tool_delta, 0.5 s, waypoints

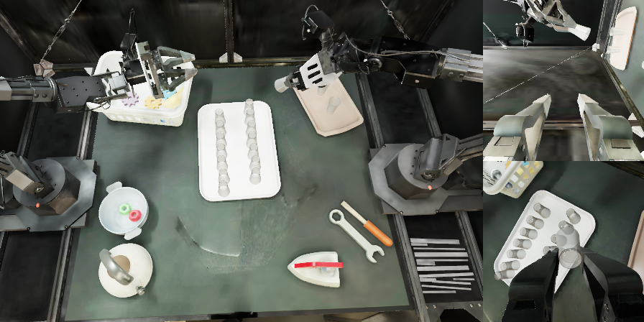R 121 615 484, -57 75 33, 74 29 61, 25. L -114 587 507, 93 0 36, 0 100 0, 46. Camera 842, 0 91 41, 100 0 0

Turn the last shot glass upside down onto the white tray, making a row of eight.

R389416524455471538495 L500500500500500500501
